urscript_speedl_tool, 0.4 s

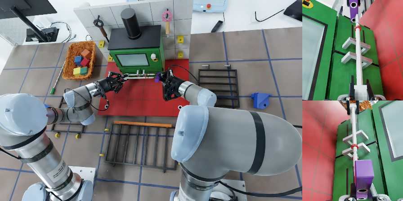R -69 734 440, -63 41 66, 4 -83 56, 18. L -267 750 466, 75 37 55, -3 85 -53, 17. Camera 895, -15 91 38, 99 16 0

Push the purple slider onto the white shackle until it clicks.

speedl(in_tool([-0.002, -0.002, -0.003, 0.01, -0.02, -0.01]), a=5) # right
rq_move(255) # right
speedl(in_tool([0.000, 0.000, 0.000, 0.00, 0.00, 0.00]), a=5) # left
rq_move(255) # left
